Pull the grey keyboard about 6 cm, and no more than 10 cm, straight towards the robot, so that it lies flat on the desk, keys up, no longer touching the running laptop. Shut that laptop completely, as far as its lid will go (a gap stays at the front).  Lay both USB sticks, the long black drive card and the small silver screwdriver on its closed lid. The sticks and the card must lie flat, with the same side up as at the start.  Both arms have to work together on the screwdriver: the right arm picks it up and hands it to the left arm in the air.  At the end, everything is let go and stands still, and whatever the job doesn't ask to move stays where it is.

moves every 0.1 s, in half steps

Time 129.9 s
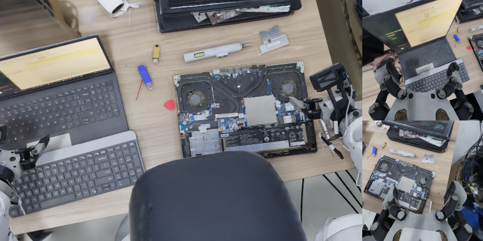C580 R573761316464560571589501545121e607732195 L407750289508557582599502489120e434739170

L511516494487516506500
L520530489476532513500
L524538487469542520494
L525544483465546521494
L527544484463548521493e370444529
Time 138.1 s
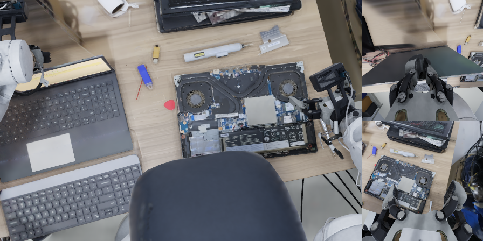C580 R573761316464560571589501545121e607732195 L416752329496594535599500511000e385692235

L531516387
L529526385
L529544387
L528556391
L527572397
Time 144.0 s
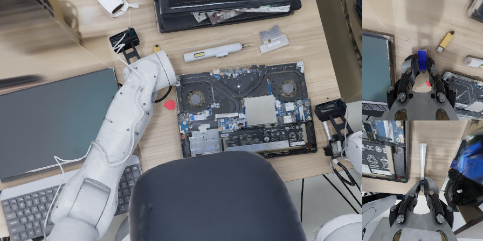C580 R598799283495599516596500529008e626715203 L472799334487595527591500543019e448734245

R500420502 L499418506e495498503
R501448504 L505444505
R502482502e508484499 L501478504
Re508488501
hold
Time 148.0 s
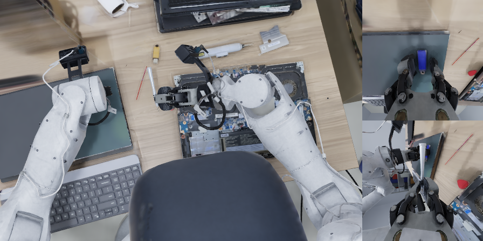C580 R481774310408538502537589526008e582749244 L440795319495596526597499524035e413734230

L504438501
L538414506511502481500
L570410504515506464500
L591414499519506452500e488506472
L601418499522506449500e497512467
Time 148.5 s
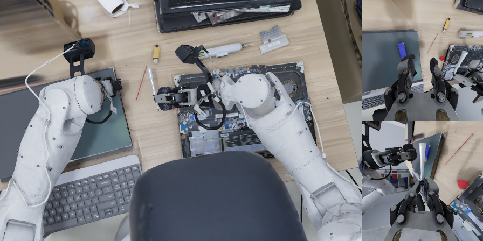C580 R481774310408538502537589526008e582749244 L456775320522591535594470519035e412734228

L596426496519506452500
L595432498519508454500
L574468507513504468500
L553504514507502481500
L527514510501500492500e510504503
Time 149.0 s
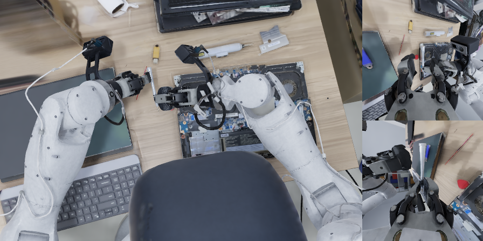C580 R481774310408538502537589526008e582749244 L475766322548576544582443509035e418739223

L508508501e495496503
L496502499
L496502497
hold
hold
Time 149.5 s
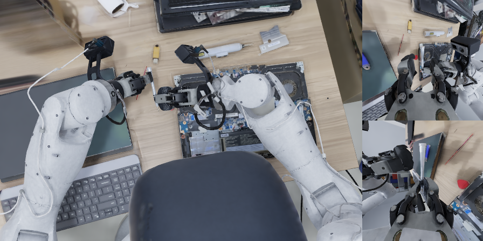C580 R481774310408538502537589526008e582749244 L475766322548576544581443510035e417738223

hold
hold
L509516507
L516530514
L518534517
L514526514
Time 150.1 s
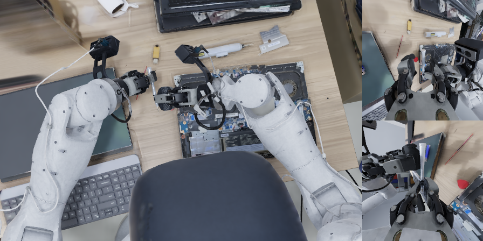C580 R481774310408538502537589526008e582749244 L478771324548576544581443510035e420739224

L510518512
L507512509
L503506507500500500465
L501502504500500500465
L502500502500500500477
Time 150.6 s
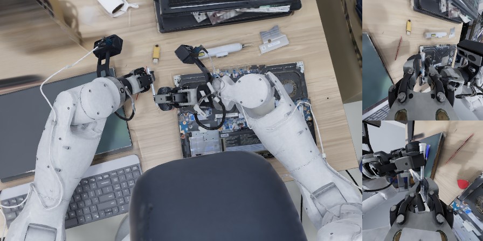C580 R481774310408538502537589526008e582749244 L479773325548576544581443510008e421740225

L500500502500500502493
L500500502500500502493
L500500502500500500493
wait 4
R500500500500500500528
R500500500500500500528
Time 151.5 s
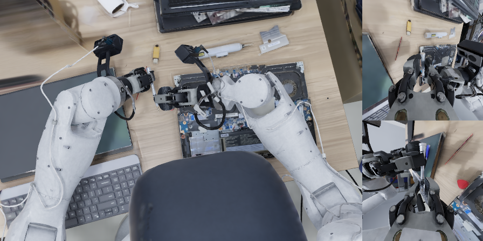C580 R481774310408538502537589526021e582749244 L479774325548576543582443510008e421739226

R500500500500500500523
R500500500500500500506
hold
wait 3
R524490500
R551480499
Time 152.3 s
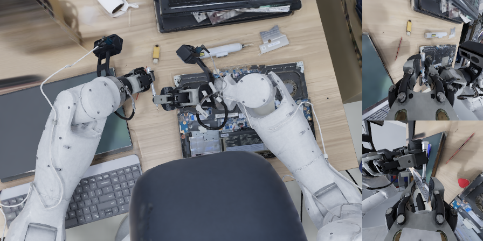C580 R483772309407538502537589526035e584749243 L479774325548576543582443510008e420739225

R585474511506504489500 L467506491497500508493
R603472515509506481500 L434512482494500513493
R613468527517508470500 L396518477489498519493
R616472535520510460500 L379520472487496522493
R618470539523510455500 L369520471486496524493
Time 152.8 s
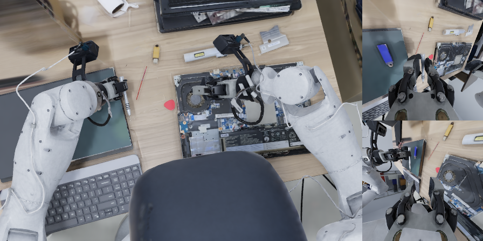C580 R509765315419558512558574532035e600742242 L458778320537586537588456515008e411735223

R616468539523510455500 L369520471486498524493
R610466538522510459500 L369520471486498524493
R604468537522510461500 L367522468486496526493e437452487
R584476531519508468500 L367522468486496526493e439448487
R565480524514506476500e547452511 L367524468486498526493
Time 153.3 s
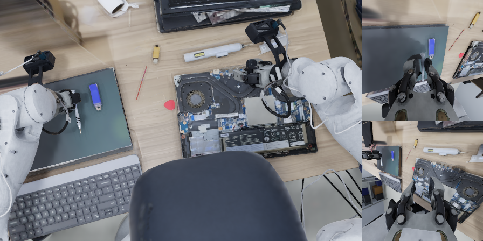C580 R533759323443577529581546537035e614732245 L426783312517595527595478521008e397725219

R537490511506504487500e533462509 L369524467484498524493
R513496506503500494500 L370524465484496524493
L377526468487496522493e466460495
L389528470487498520493e472462498
L430538482492498513493
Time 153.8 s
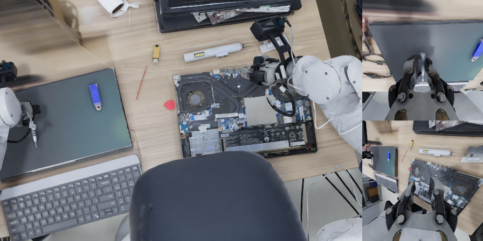C580 R536758324446579531583542537035e618727246 L398790305499599516597498524008e390717217

Re512484504 L471546494497498506493
Re514482504 L497540495
R504502501 L501530494
L498514498500500502521
L498508498498500500521e495492503
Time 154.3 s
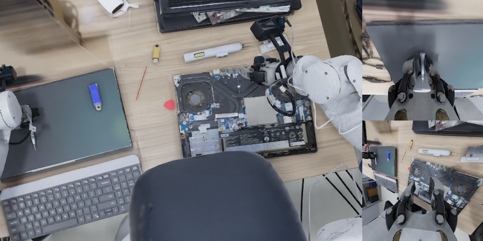C580 R536758324447579531583541537035e619726247 L396796304497599515597499524017e391718218

L500502498498500500517e493490503
L494500499
L496500499
L496500499
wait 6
L506470503
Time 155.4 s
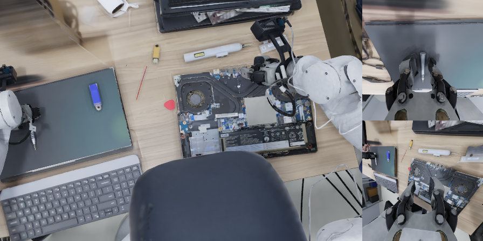C580 R536758324447579531583542537035e619725247 L396796304497599514597500524027e390717219

L511438506502502500500
L555444536508508501500
L597470559512512502500
L632492568512516498500
L631494570512516498500e541516565
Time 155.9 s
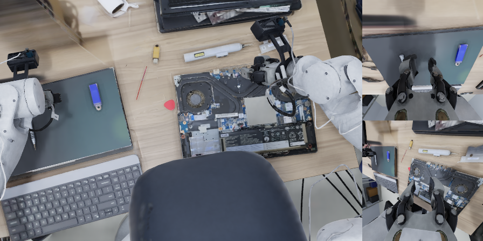C580 R536758324447579531583542537035e619725247 L414788314497598521598499517027e394719226

L629496571512516500505e544512569
L625496571512516502505
L625496569512514502505
L627496569512514500500
L627496571510516499500
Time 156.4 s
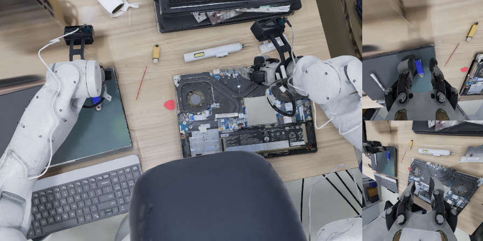C580 R536758324447579531583542537035e619725247 L445787332500595531600499505033e409722242

L625496569510516499500
L625496569512514500500
L625498569512514502500
L614514561510514501500
L605530556510512501500
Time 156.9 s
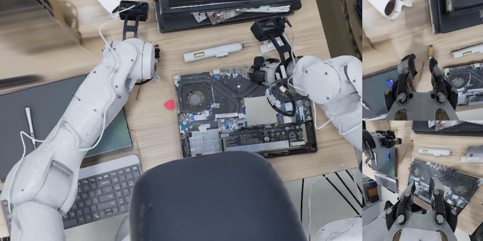C580 R536758324447579531583542537035e619725247 L475788349504591541600499493033e430722256

L560552531504506501500
L527560510
L500540500
L505516495
L506500499
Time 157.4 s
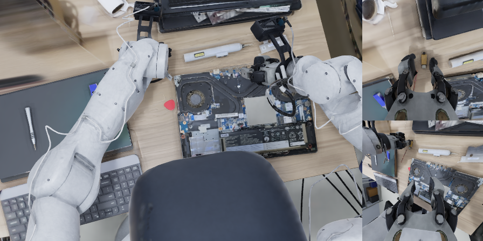C580 R536758324447579531583542537035e619725247 L479797352504591542600500491033e440722258

L506500499
L506500499
L506500499
L506500501
L504498501
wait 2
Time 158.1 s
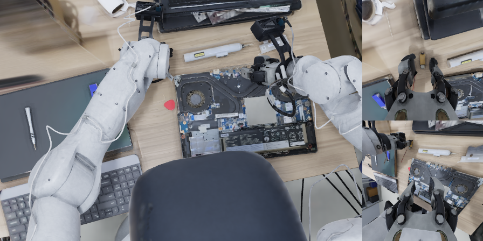C580 R536758324447579531583542537035e619725247 L480797352505591542600499491033e441722258

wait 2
L498512500
L498524498
L501530496
L503528496
L502522498
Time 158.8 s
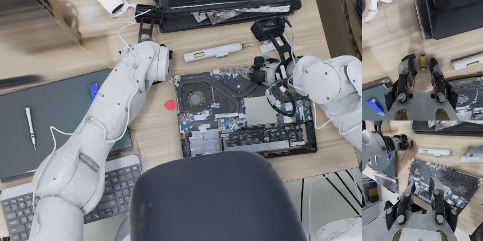C580 R536758324447579531583542537035e619725247 L480802352504591542600500491033e443723258

L503518496
L502510498
L502506498
L502504500500500500473
L502502500500500500473
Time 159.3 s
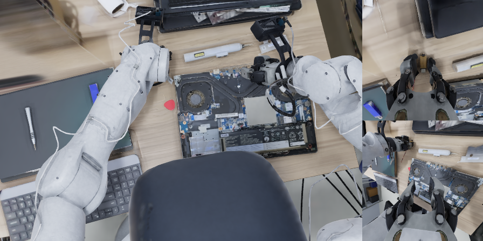C580 R536758324447579531583542537035e619725247 L480804352504591542600500491019e444723258

L502500498500502500483
L502500498500502500492
L500502500500500500492
L500502500500500500492
L500484500
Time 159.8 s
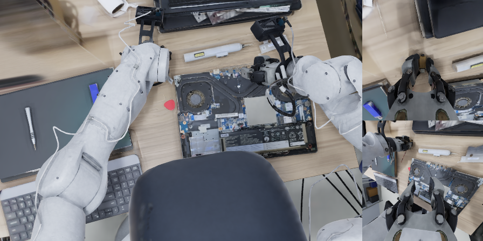C580 R536758324447579531583542537035e619725247 L480803351504591541600499491015e443723258

L502464500
L500436502
L499418504
L499442508
L499478506
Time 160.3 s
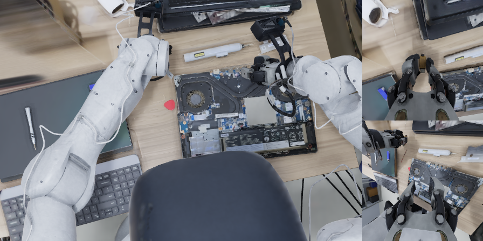C580 R536758324447579531583542537035e619725247 L481791351505591542600499490015e437722258

hold
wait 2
L468498483500496502490
L438498465500490502490
L405498448500486500490
L394496438498486498490
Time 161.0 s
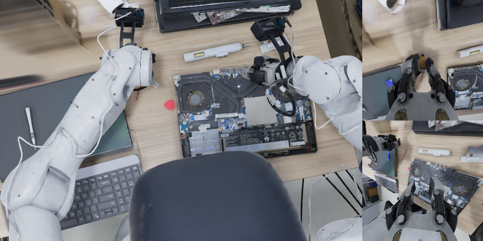C580 R536758324447579531583542537035e619725247 L467790344501591541600500498015e425724251

L384496435498484500490
L387494433498484500490
L387496433498484500490
L384494435498482500490e433504419
L385496433498482500490e440502416
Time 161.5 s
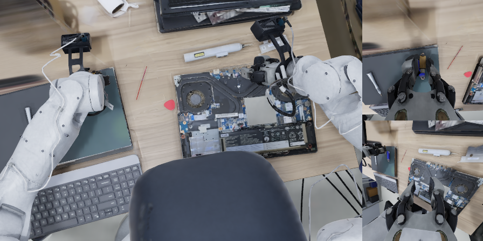C580 R536758324447579531583542537035e619725247 L437789327495592539599500513015e404725233

L385496433498482498490
L390498435498484500490
L395500442500484500490
L438522465500492500490
L474542484
